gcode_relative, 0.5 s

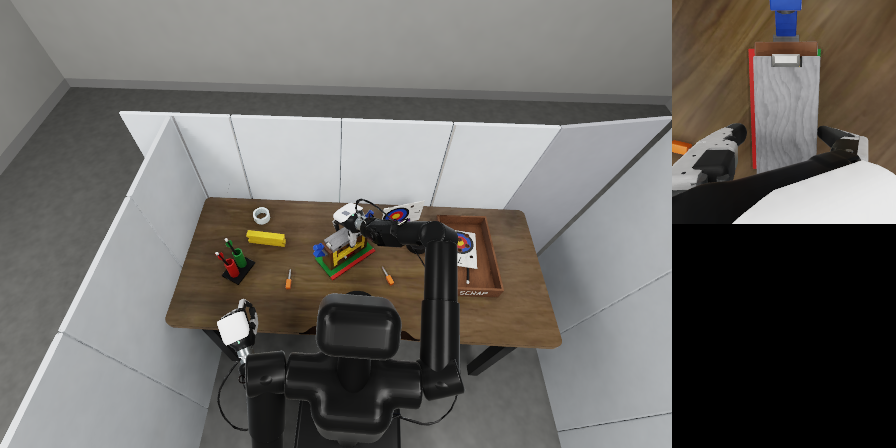R 528 15 145, -10 10 -99, 79 61 -2, 69, tips -5 94 187, -5 182 182, -14 122 115, -33 124 111, -52 127 109. L 261 321 130, 85 -16 -50, 52 44 74, 0, tips 9 134 172, 7 152 170, 17 124 115, 36 124 110, 55 128 108. Camera -186 30 1253, 57 1 -82, 1 -100 -1

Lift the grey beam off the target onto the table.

T1 G91 G1 X0.7 Y-1.2 Z3.1 A-0.1 B0.2 C0.1 S6.2
T1 M100 (thumb) -0.1 7.6 -0.7
T1 M100 (index) -0.1 -5.4 -0.5
